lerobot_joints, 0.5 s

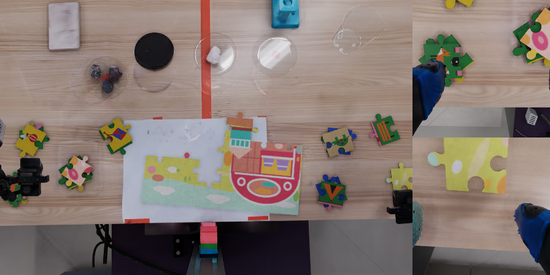R joints -28 44 19 70 36 30 -42, 134 -397 36, 25 2 -97, 6 -100 0, 59. L joints 36 -66 -11 100 -66 5 52, 196 333 121, 25 -1 -97, -2 -100 0, 65. Camera 160 3 848, 11 0 -99, -2 -100 0
{"right_j1.pos": -27.9, "right_j2.pos": 43.5, "right_j3.pos": 18.6, "right_j4.pos": 70.5, "right_j5.pos": 36.0, "right_j6.pos": 29.6, "right_j7.pos": -41.7, "right_grip.pos": 63, "left_j1.pos": 36.2, "left_j2.pos": -66.0, "left_j3.pos": -10.8, "left_j4.pos": 100.2, "left_j5.pos": -65.7, "left_j6.pos": 5.2, "left_j7.pos": 52.5, "left_grip.pos": 69}

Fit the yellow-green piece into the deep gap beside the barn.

{"right_j1.pos": -19.5, "right_j2.pos": 43.1, "right_j3.pos": 10.9, "right_j4.pos": 61.1, "right_j5.pos": 32.7, "right_j6.pos": 28.1, "right_j7.pos": -36.2, "right_grip.pos": 62, "left_j1.pos": 36.2, "left_j2.pos": -66.0, "left_j3.pos": -10.8, "left_j4.pos": 100.2, "left_j5.pos": -65.7, "left_j6.pos": 5.2, "left_j7.pos": 52.5, "left_grip.pos": 70}
